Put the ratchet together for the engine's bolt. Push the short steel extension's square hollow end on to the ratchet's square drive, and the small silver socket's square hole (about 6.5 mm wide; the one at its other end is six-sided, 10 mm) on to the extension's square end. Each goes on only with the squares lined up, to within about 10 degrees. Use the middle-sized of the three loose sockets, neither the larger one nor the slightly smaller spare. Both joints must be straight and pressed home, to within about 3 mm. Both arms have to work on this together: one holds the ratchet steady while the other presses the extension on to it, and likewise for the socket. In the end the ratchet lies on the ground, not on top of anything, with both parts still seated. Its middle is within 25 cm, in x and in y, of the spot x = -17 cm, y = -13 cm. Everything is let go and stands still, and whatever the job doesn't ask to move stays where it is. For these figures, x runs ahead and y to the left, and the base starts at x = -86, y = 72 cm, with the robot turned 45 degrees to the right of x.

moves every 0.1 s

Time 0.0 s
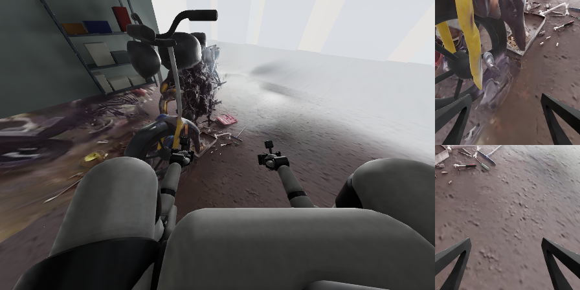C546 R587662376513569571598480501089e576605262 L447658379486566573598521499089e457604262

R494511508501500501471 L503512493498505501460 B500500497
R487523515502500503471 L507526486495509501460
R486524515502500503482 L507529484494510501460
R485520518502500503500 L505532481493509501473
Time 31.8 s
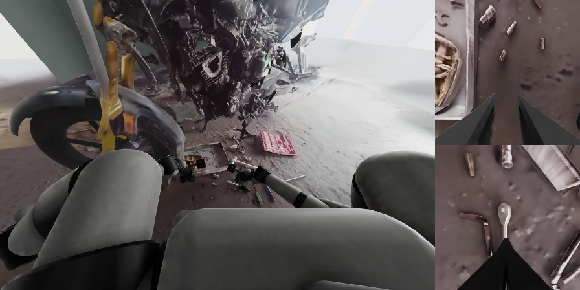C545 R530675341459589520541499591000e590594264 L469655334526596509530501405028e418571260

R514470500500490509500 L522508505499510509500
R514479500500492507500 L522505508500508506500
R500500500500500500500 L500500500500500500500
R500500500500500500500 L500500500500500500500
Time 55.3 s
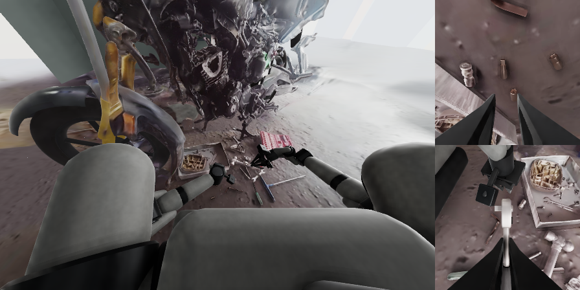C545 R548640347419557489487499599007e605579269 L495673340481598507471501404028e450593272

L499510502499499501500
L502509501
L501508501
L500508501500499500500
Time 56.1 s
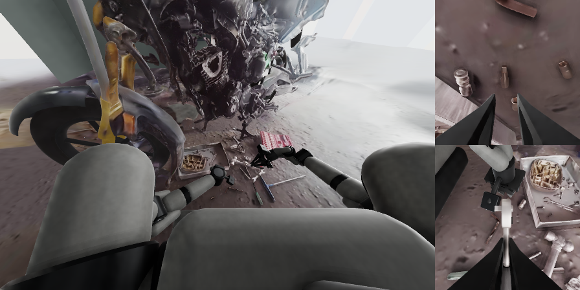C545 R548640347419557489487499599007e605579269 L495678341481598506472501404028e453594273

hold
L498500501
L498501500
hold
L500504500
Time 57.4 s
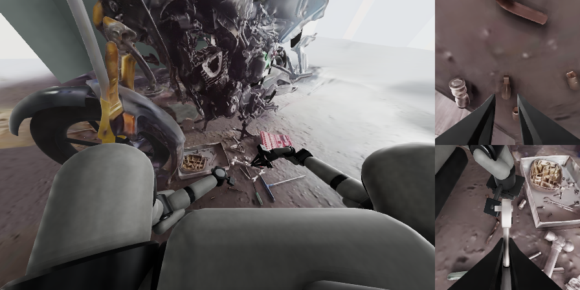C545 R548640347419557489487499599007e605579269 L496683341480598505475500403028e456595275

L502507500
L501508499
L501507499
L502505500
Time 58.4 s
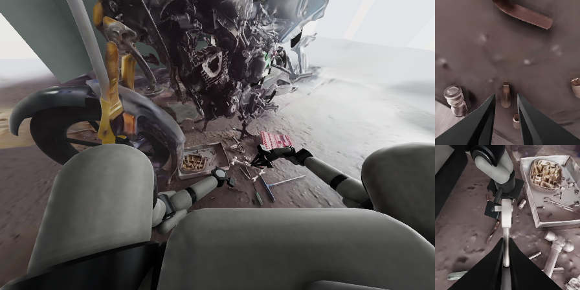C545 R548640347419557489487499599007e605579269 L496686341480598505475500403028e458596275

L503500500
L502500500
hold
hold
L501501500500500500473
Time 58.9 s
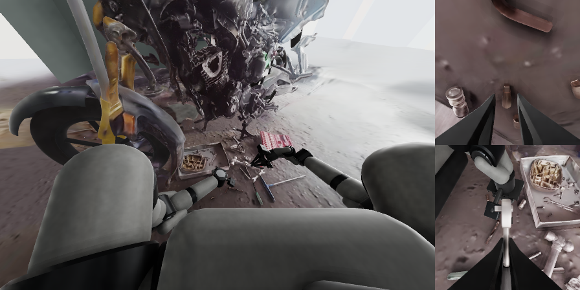C545 R548640347419557489487499599007e605579269 L497685341480598505474500403021e459596275

L500501500500500500473
L501501499500500500486
L500501499500500500490
L499501500500500500490
L499501500500500500490
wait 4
L500486500501501500490
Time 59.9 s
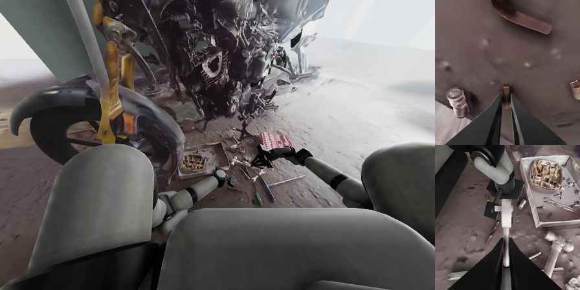C545 R548640347419557489487499599007e605579269 L497685341481598505474500403011e458595275

L501470500501502499490
L500465500
L498469504505505495490
L501474500507511491490
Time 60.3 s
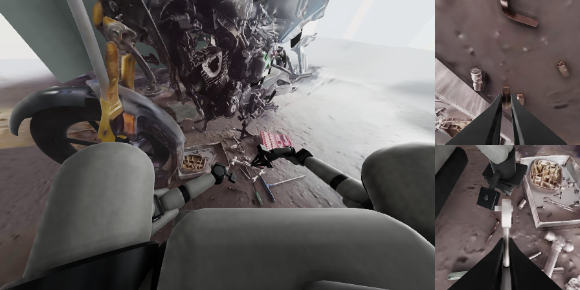C545 R548640347419557489487499599007e605579269 L499671342487598512468507405011e449592273

L502478496508514489490
L504481492507514489490
L508481493507513489490
R500500500 L510479495508513489490
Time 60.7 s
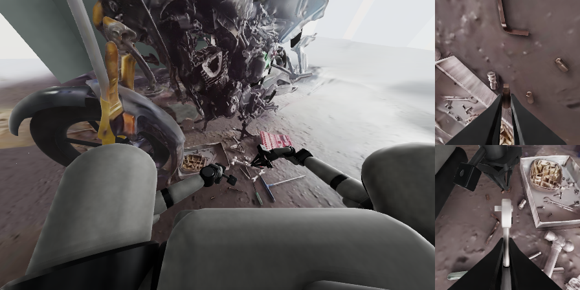C545 R548640347419557489487499599007e605579269 L503663340506597524452524415011e438588268

L512480495508513489490
R501500500 L514482493507513489490
L516485492507513489490
R501500501 L518484492508513489490
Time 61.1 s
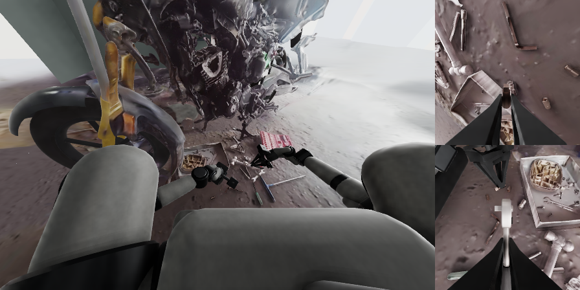C545 R548640347419557489487499599007e605579269 L510655338527591531442541430011e431584265

L518485492508513489490
L519486492508513488490
L519486493508513488490
R501500500 L520485492508513488490
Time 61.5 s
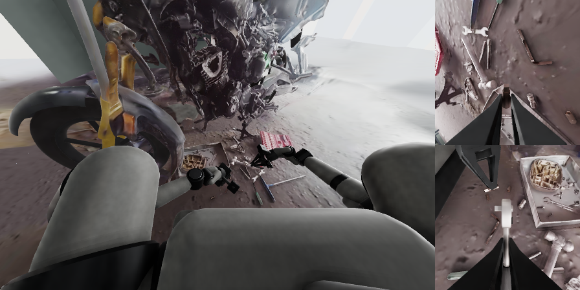C545 R548640347419557489487499599007e605579269 L518649334548581534438558447011e428582263

L520484492508513489490
L520485493508513489490
R501500501 L519485493508514489490
L518487495509513489490
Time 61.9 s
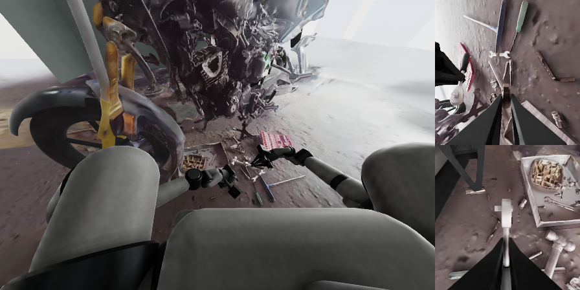C545 R548641347419557489486500599007e605579269 L527643330567568530441573466011e428581263

L519485497509513489490
R500499501 L521484497509513489490
L521484499509513489490
R500499501 L521485501509513489490
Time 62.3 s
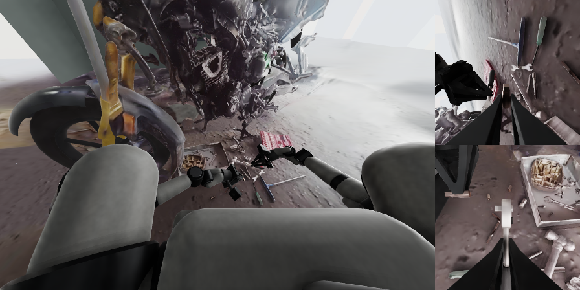C545 R548641347419558489486500599007e605579269 L535637327582553523449585485011e431583266

L513490502506508493490
L509494510503503497490
L508497514
L508497516
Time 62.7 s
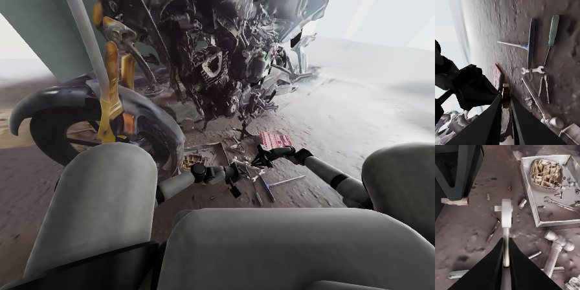C545 R548640347419558489486500599007e605579269 L539635330585548521453588491011e434585269

L508496512
L505498510
L504499509501501500490
L503500509
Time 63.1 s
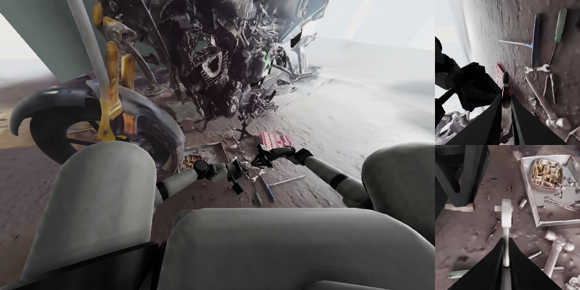C545 R548640347419558489486500599007e605579269 L541635333585548520453588492011e437586271

L504499509
L505497508
L503498506
L500499504
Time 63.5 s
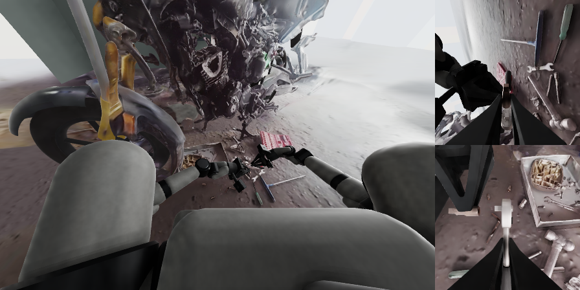C545 R548640347419558489486500599007e605579269 L543634335586547521454588492011e438586272

L499500503
L499501502
L499501502
L499501502
L499500502
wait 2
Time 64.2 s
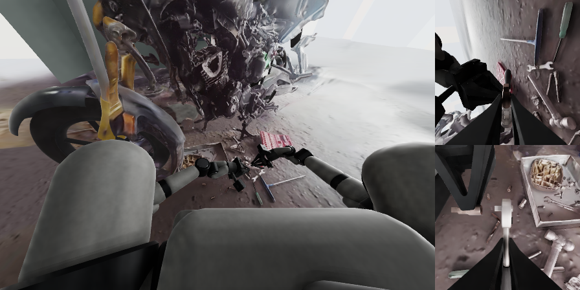C545 R548640347419558489486500599007e605579269 L542634335586547521453588493011e438586273

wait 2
L500501502
L500500503
L499499504
L499499504
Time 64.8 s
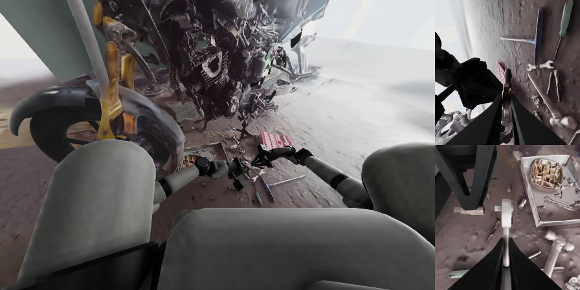C545 R548640347419558489486500599007e605579269 L542634336586547521453588493011e439586273

L499500505
L499500504
L500499504
L500499504
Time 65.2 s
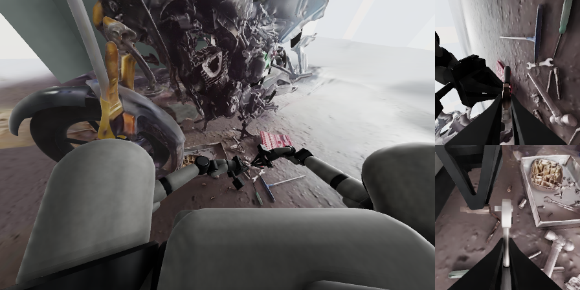C545 R548640347419558489486500599007e605579269 L542634338585548521452588493011e439586274

L500500505
L499500505
L500500504
L500499504
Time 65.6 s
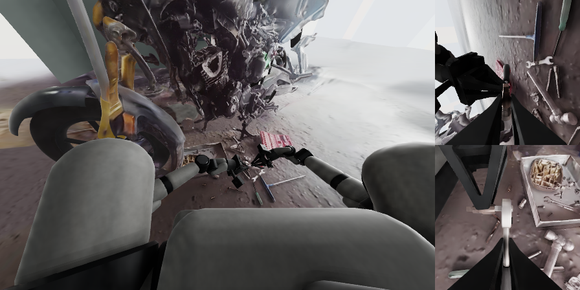C545 R549640347419558489486500599007e605579269 L541635339585548520452587493011e440585275

L500499503
L500499502
L500499502
L500499502
L500499502
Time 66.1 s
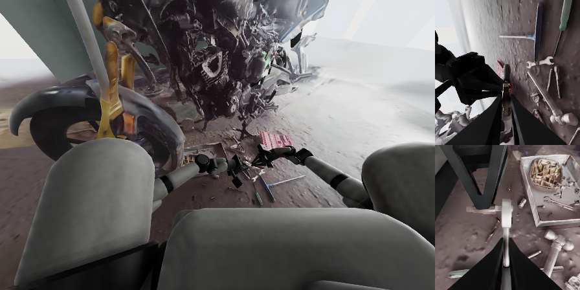C545 R549640347419558489486500599007e605579269 L542634340585548520452588493011e440585275

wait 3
L499500502
L499500504
L499500505
L499500506
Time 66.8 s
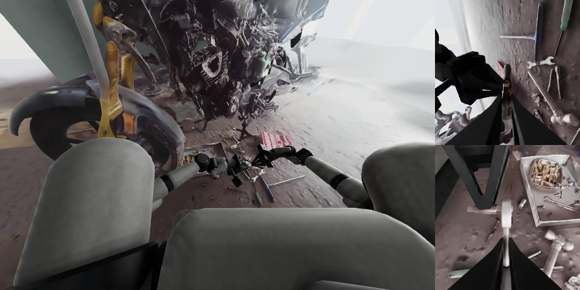C545 R549640347419558489486500599007e605579269 L542634340586548519453588493011e441585276

L498500507
L498500508
L497500509
L497500509
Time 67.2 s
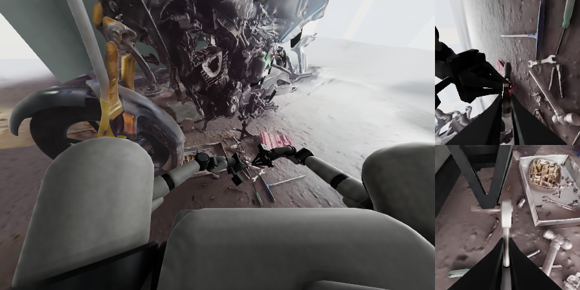C545 R549640348419558490487499599007e605578269 L542634342586547519453588493011e441585277

L497501507
L497501508
L497501508
R500501498 L497501507
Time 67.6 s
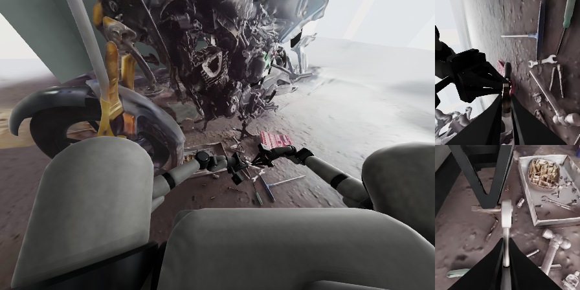C545 R549640348419558490488499599007e605578269 L542634342586547518453588493011e442585278

R499502498 L497501506
R499501498 L496501506
R499501498 L496501506
R499501498 L496501506
R499501498 L497501506
R499501498 L497501506
R499501498 L496501506501499501518
R499501498 L497501506501499500518
R499501498 L497501506501499501516
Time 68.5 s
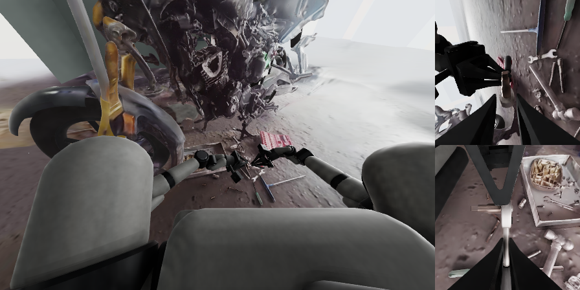C545 R549640347419558489486500599007e605578269 L540633345586547521453588493026e442585278

L502502496
L503503494
L502503495
L501502496
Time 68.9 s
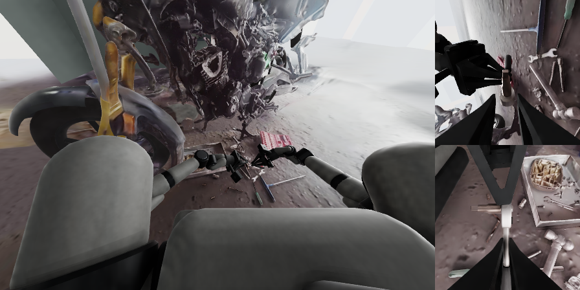C545 R549640347419558489486500599007e605578269 L540633345586547521453588493027e442585278

L501502497
L501501498
L487496496
L473491493499499500500
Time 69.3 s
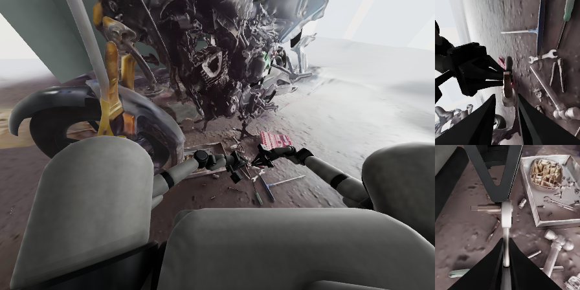C545 R549640347419558489486500599007e605578269 L540633344586547520453588494027e441584278

L464491494
L466498496496493505500
L470501497493488508500
L473506495491486510500
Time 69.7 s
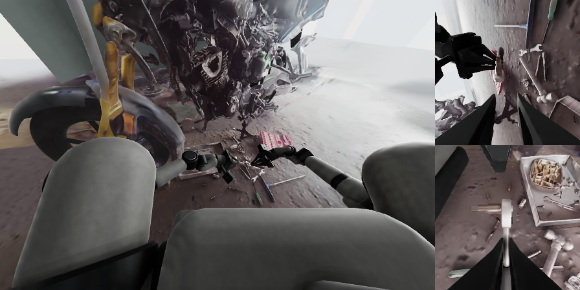C545 R549640347419558489486500599007e605578269 L527630342580554526448584483027e430578272

L472512493490487511500
L473515494489487510500
L475515495490486510500
R501501501 L477516494490486510500
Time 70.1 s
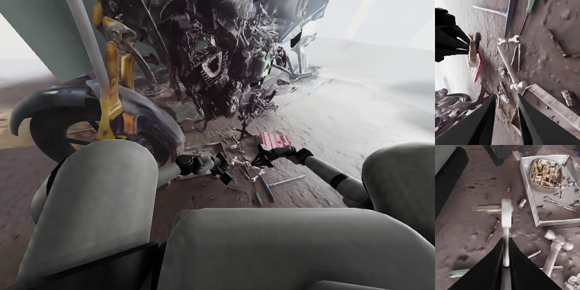C545 R549640347419558489486500599007e605578269 L517635340565569532442573462027e424574268

R501501502 L478517493490487510500
R502502502 L477518495490487510500
R502502503500500499494 L477517495490487510500
R502501504 L478517494490487509500
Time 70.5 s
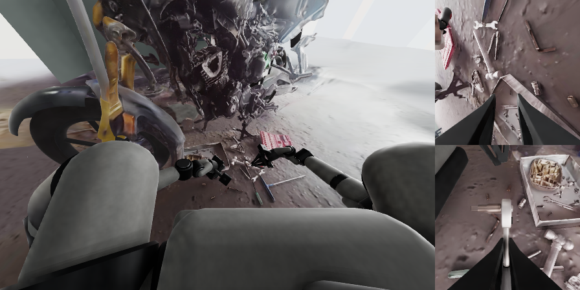C545 R549641348419557489487500599007e604579270 L508641339549581533442558443027e422572265

R503500505 L479517494490487509500
R503501504 L479518494490486510500
R504501504 L480517493490486510500
R504501504 L480517495491487509500
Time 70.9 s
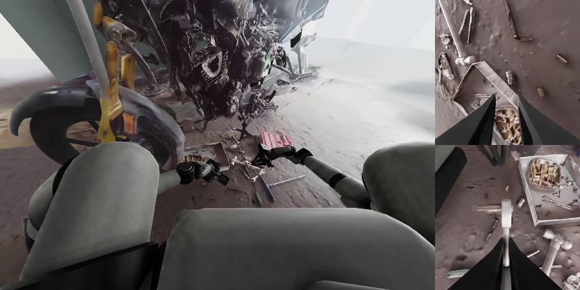C545 R549641349419557490487500599007e604579271 L499648337530591529448541425027e422573264

R504500505 L482516496491487509500
R503500504 L482518498491487510500
R503500504 L482520499490487510500
R504500504 L482521501491487510500
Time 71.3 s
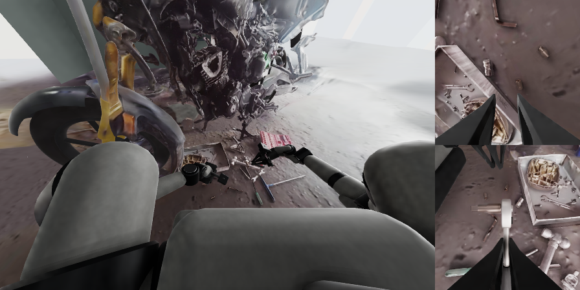C545 R550641350419557490487500599007e603579272 L492656335513597521459524412027e425576266

R504500505e500495506 L484520503491487510500
R504501504e500494507 L486520504491486510500
R504500505 L486520506492486510500
R502499505 L488522507492488509500
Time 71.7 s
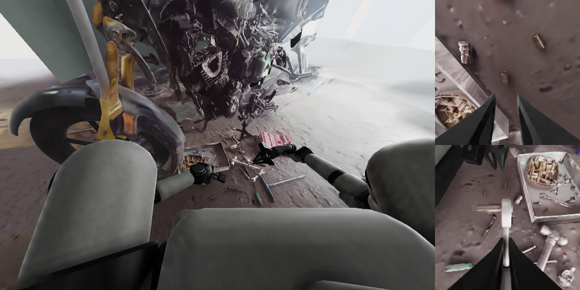C545 R552641351419558489487500599007e603578273 L485664336496600509474508404027e432581270

R502500504 L489523508492489508500
R501500503 L494514507496493505500
R501500502500500499494 L496511508499497501500
L494512509
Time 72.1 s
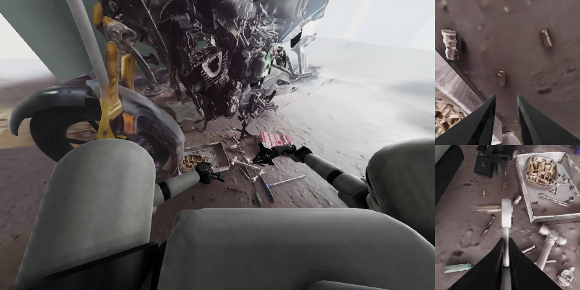C545 R551641352419558490487499599007e602578274 L482670339489599503481501402027e438585273

R502500502 L491516508
R502500502 L495515503
R502501502 L498512502
L497509503
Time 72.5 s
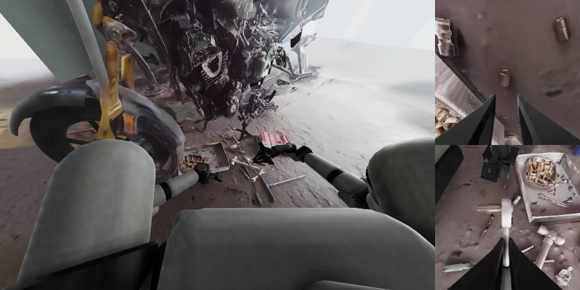C545 R551640352419558490487499599007e602577274 L480675340489599503481501402027e439586273

L497508503
R501502499e501495504 L497508503
R501502500e501495504 L497508503
L498507503
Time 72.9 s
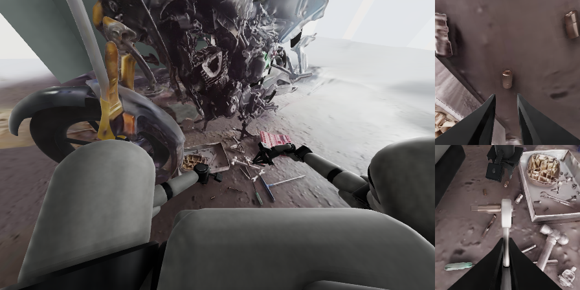C545 R552641352420559489486500599007e602576275 L479678341489599503481501402027e440587273

R501499502 L499505501
L499503500
L499502500
hold
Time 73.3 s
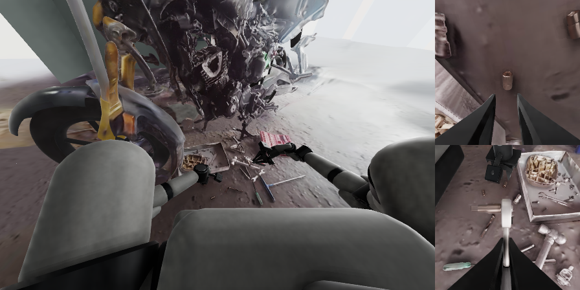C545 R552641352420559489487500599007e603576275 L479678341489599503481501402027e441587273

hold
hold
hold
hold
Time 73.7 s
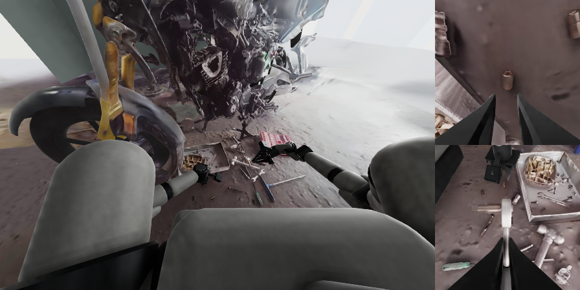C545 R552640353420559490487499599007e603576275 L479678341489599503482501402027e441587273

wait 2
L501503500
L502506499500501500500
L502506499
L502506499
